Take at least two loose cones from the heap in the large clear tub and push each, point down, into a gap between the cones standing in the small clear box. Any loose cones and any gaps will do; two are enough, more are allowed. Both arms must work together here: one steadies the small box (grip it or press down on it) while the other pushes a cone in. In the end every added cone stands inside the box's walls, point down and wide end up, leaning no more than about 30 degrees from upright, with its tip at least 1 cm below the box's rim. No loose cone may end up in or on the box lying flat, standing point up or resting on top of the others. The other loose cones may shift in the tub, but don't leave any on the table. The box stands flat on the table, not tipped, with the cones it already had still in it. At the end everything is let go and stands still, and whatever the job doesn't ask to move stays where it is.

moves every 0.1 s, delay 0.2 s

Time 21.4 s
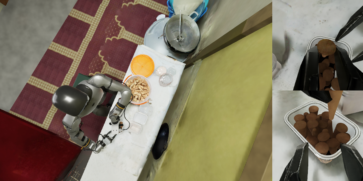C588 R460746178567545559566502425036e402705181 L468736181511564424401502487016e487691253

R504500500 L500498495497498500500
R504501500 L499497494497498501500
R504501500 L500496495497498500500
R504501500 L500495497
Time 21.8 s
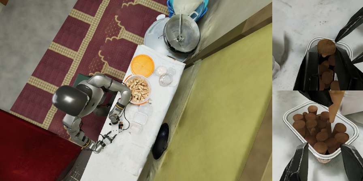C588 R461746178567545559566501425036e403705181 L468737180512563424401501485016e486693253

R503501500 L500495498
R503501500 L500495498
R503501500 L500495498
R503501500 L500495498
